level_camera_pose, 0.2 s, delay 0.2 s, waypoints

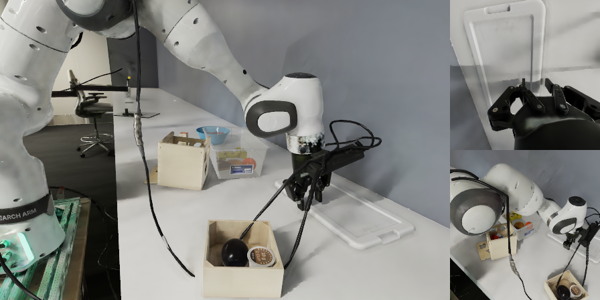R 244 341 582, 22 97 10, -90 24 -36, 55. Camera 366, 1 32 95, 100 -3 0
R561585396522597510410524464055

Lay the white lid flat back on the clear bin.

R564589396524597510410526464055
